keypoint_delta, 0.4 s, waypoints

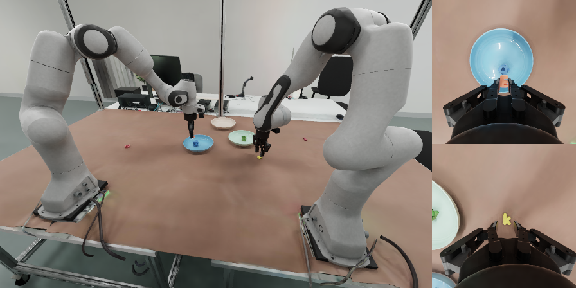R 259 582 853, 0 100 0, 42 0 -91, 40. L -149 534 973, 1 100 0, 10 0 -99, 18. Camera 625, 0 53 85, 100 0 0

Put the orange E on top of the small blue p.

R501500498501501500501501500 L505501500497500517501500482
